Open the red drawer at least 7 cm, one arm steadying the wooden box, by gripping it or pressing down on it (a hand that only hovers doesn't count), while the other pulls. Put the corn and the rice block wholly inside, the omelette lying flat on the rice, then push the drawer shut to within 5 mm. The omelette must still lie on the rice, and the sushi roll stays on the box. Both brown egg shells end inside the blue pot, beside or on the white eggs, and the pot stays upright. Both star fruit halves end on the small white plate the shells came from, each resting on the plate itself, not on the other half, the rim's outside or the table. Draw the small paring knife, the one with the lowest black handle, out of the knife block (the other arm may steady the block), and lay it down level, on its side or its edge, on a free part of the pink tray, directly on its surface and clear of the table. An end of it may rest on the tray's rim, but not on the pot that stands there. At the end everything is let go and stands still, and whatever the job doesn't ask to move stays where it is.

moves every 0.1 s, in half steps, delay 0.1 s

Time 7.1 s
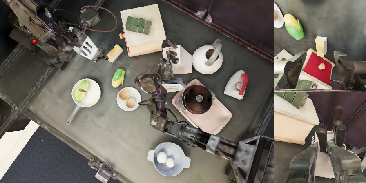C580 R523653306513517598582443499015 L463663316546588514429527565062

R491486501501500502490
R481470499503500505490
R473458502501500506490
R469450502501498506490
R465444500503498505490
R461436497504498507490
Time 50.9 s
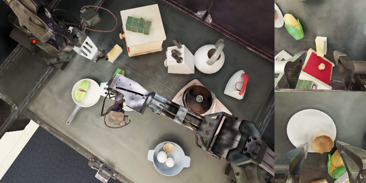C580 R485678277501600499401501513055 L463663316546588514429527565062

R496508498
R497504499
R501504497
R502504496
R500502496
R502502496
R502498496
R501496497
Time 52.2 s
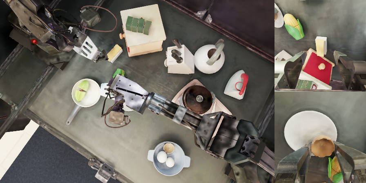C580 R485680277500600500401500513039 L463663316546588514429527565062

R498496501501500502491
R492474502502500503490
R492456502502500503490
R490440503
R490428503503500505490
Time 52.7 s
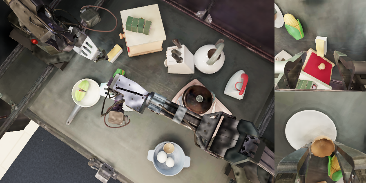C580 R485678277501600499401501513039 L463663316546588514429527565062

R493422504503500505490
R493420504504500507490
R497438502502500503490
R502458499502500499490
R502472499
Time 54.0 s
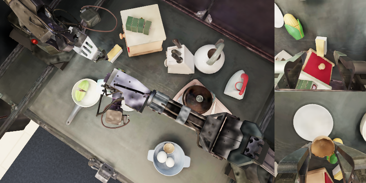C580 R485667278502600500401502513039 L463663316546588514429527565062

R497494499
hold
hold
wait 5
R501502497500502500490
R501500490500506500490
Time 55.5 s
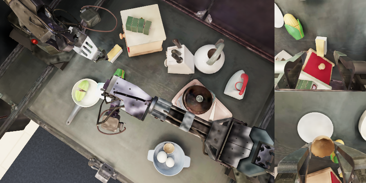C580 R485663271501600500403501526039 L463663316546588514429527565062

R527492431500534496490
R535494424500536496490
R540496419500538496490
R549498418501540495490
R557500416500542493490
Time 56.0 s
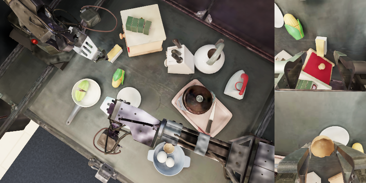C580 R492660255504600500415503553039 L463663316546588514429527565062

R567502417502544492490
R574506420502544492490
R577510422503542494490
R583514428503542494490
R586518433503540494490
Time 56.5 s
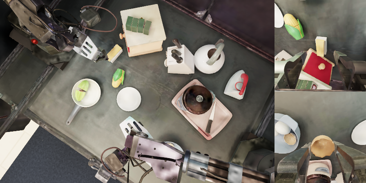C580 R504658239508600501437504578039 L463663316546588514429527565062

R588522440503538494490
R585524443505534493490
R581526453505532493490
R576526460503528494490
R570526469503524494490
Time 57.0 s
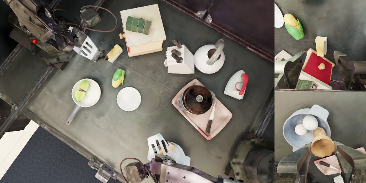C580 R523659224510599502466501594039 L463663316546588514429527565062

R559526475503520494490
R549526481503514494490
R535524489500508493490
R520520495500504493490
R513520499500502493490
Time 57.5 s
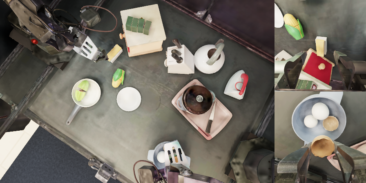C580 R532660220511599503478499598039 L463663316546588514429527565062

R511518498
R512518500
R512520500
R510518501
R507514500
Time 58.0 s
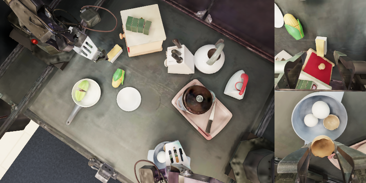C580 R533661219512599503479499598039 L463663316546588514429527565062

R503510501
R501506502
R501502502
hold
hold
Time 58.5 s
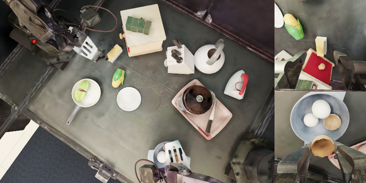C580 R533663220514599503478500598039 L463663316546588514429527565062

hold
R509514499
R516526500498500497490
R516540500
R514550501500500496490
R513556502
R511558503
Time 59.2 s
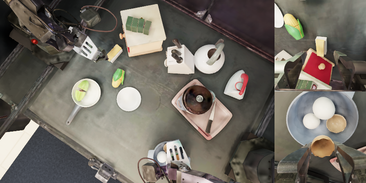C580 R536670219516599503478501598039 L463663316546588514429527565062

R500538504500500504490
R489518504500500507490
R490506503
R496502505
hold
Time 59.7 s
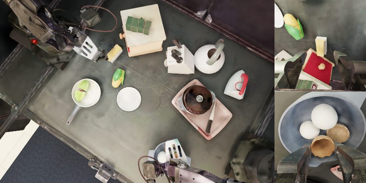C580 R536676219514599503478500598039 L463663316546588514429527565062

hold
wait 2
R501500502500502500514
R500500500500500500508
hold
hold
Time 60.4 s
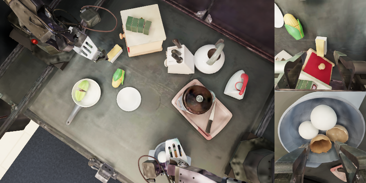C580 R536676220514599503478500598047 L463663316546588514429527565062

hold
hold
hold
R491478501502500503500
R481456499502500508500
R477436500501500509500
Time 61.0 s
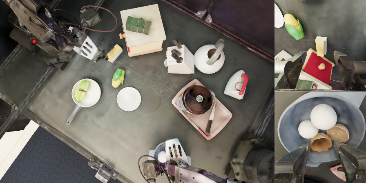C580 R536676220514599503478500598047 L463663316546588514429527565062

R476424498501500509500
R482424497
R484424496
R488422495
R491420496
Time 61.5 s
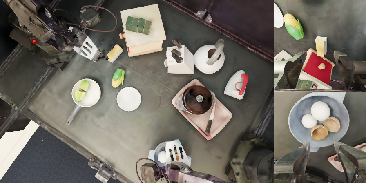C580 R534663220513599503479499598047 L463663316546588514429527565062

R498442497500500500500
R502464496499500498500
R500480496
R496484498
R492484498
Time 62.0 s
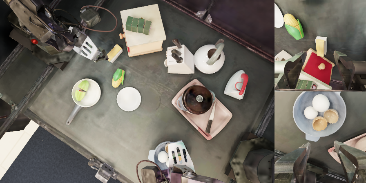C580 R535656220515599503479500598047 L463663316546588514429527565062

R492484498
R492484498
R492484498
R495490499
R496494498
R496496498
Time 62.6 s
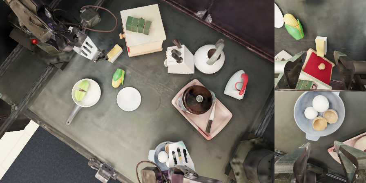C580 R534655220514599503479500598047 L463663316546588514429527565062

hold
hold
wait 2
L506502503504498502500
L524508509511496510500
L546516519520492518500
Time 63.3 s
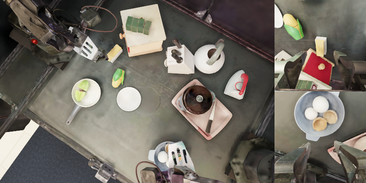C580 R534654220513599503479500598047 L463663316545588514429526565062

L564526530524488525500
L563534533521488527500
L547528526514490520500
L524514514505494509500
L511502503
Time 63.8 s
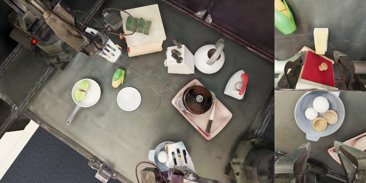C580 R534654219513599503479500598047 L473669322528591531422503562062

L506496499
L504496500
L504496500
L504496500
L503498498
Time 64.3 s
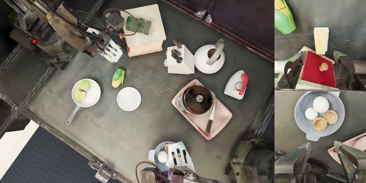C580 R534654219513599503479500598047 L474670322527591532422501562062

hold
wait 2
L497510502501498502500
L492520502503500505500
L492528502
L494534501
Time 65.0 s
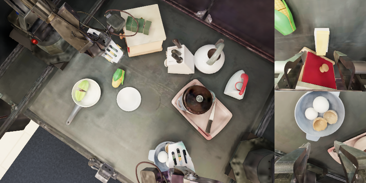C580 R534654219513599503479500598047 L474671322526591532422500562062

L492536502
L490538503
L489536502
L488536503
L494526501500502500500
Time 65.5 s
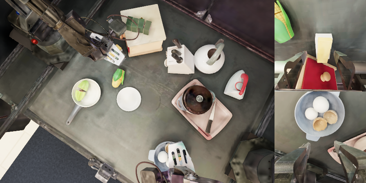C580 R534654219513599503479500598047 L475677322526591532421501561062

L498514497499502498500
L496508500
L492506502
L490506503
L490506503
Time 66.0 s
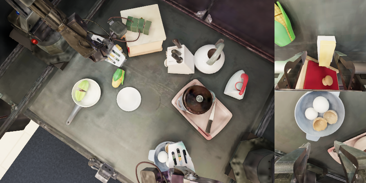C580 R534654219513599503479500598047 L476679321527591531422503562062

L490506503
L490504503
L494502501500502500461
L496502500500502500461
L499500498500500500474
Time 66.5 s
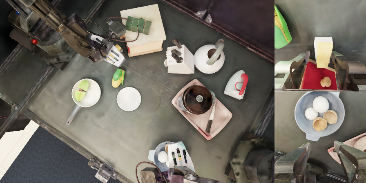C580 R534654219513599503479500598047 L475680322527591531422502562042

L499498498500500500489
L499498498500500500489
L500500500500500500489
L499490494499502498490
L501482486497502495490
L492480486498502497490
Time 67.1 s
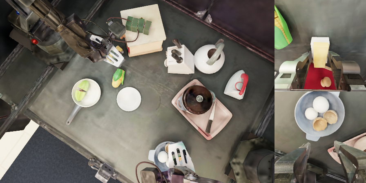C580 R534654219513599503479500598047 L475679321527591531422502563035

L486484487500504500490
L480490489
L474494487502502503490
L476498486
L476498486
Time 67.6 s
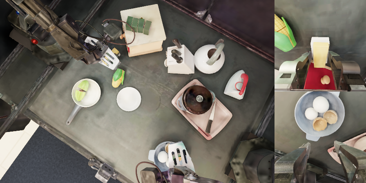C580 R534654219513599503479500598047 L471677317528591530423502564035

L478498485
L478498485
L479498487
L479500487
L479500487
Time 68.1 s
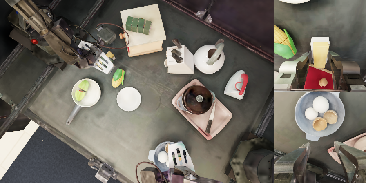C580 R534654219513599503479500598047 L466677314527591530423502564035

L478498485
L478498485
L478500485
L478500485
L478498485
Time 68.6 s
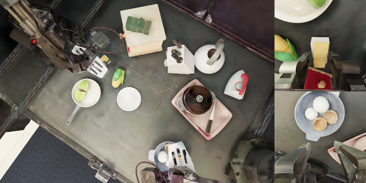C580 R534654219513599503479500598047 L461677309528591530423502564035

L478502490
L478508494504500502490
L481514499
L484520505505496504490
L492516502501496502490
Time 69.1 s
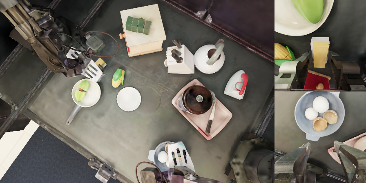C580 R534654219513599503479500598047 L457678307527591530423501564035

L499510498499496498490
L500506500
L501504502
L500504504
L500502504
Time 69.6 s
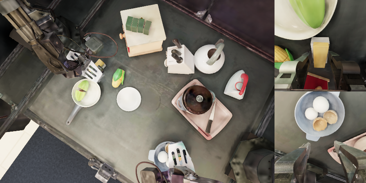C580 R534654219513599503479500598047 L456680306527592530422503562035

L499502503501500502523
L499502503501500502523
L499502503501500502516
hold
hold
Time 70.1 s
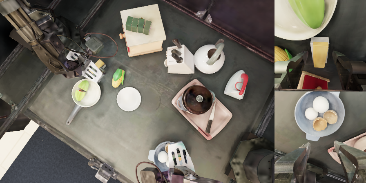C580 R534654219513599503479500598047 L456680306527592530422502562057

hold
hold
L503490498499500498500
L508482493495500496500
L505474493
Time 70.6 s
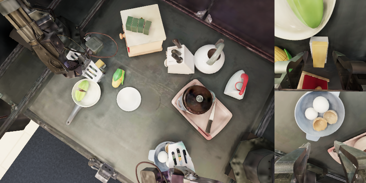C580 R534654219513599503479500598047 L456680307527592530422502562057

L505468493
L505466493
L507466489
L506466490
L507466492
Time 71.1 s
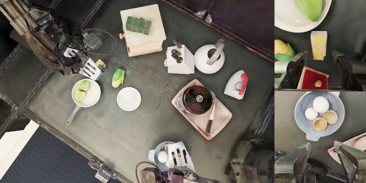C580 R534654219513599503479500598047 L456675307527592530422503562057

L506466490
L506466490
L505474493499500498500
L502482496500500500500
L502488496501502502500
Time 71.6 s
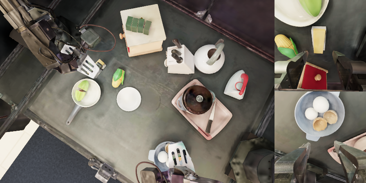C580 R534654219513599503479500598047 L456669307527592530422502562057

L505492493
L507492492
L507494492
L507494492
L507494492
L505494493
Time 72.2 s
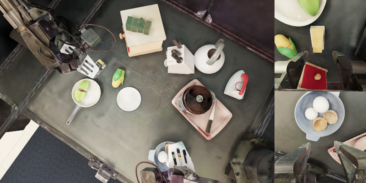C580 R534654219513599503479500598047 L455668308526592531422501563057

L504496495
hold
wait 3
R496500505
R480496517499506503500
R457492537494516506500
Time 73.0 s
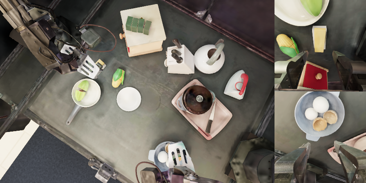C580 R533654220513599503479500598047 L456668307526592530422501563057

R434490562492526510500
R419488591489534513500
R410486615488540516500
R407484642489544520500
R410482671489548525500
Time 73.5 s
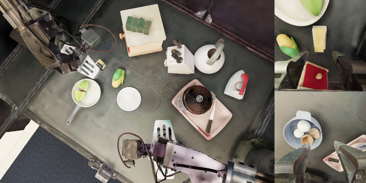C580 R517651235502600495500505600047 L456668307526592530422501563057

R425480697490548527500
R443480716491550528500
R466480728492550530500
R492482732495548531500
R517480731499544531500
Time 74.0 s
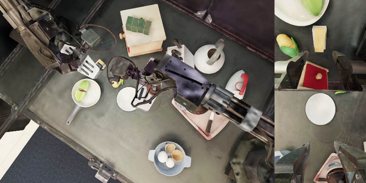C580 R503647279479597491535515593047 L456668307526592530422502563057

R539482718501540530500
R553484698503538529500
R560484671505532525500
R558484640505526520500
R550486605505518516500
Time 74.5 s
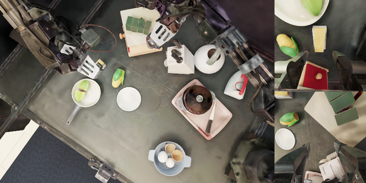C580 R512646323460592501556524579047 L456668307526592530422501563057

R533486564504512511500
R515486530504506507500
R500488512
R497488506
R498488504
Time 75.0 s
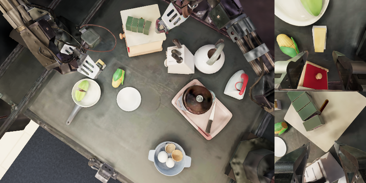C580 R518645333456590506561525575047 L456668307526592530422502563057

R498488504
R498488504
R499490503
R500492504
R501492502
R501492502
R501494502
R500496500
R500496500
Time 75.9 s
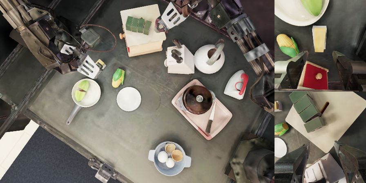C580 R517645334455589506561525575047 L456668307526592530422502563057

hold
hold
R500496500
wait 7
L501500502
L505500504499504503500
L510500508499508505500
L513502511497510506500
L516500512495510507500
L515500514493514508500
L517500518493514508500
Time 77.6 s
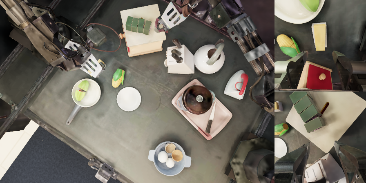C580 R517644334455589506561525575047 L458668308525593528427499568057

L521500520493516508500
L523500524492518507500
L525500527494520506500
L528498528493520504500
L527496531494520501500
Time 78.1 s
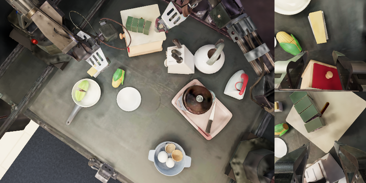C580 R517644334455589507561525575047 L464667313523596519440499580057

L528494532493520500500
L529492534494522497500
L529494538497520495500
L530492540498520492500
L529492541499520491500
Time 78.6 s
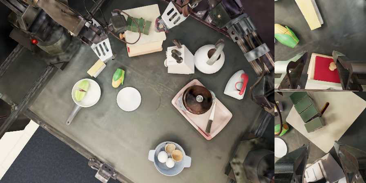C580 R517644334455589507560525576047 L470665319526596511455502589057

L527490542499518491500
L522490542501516490500
L521490541503514489500
L519490537504514491500
L516492535504512491500
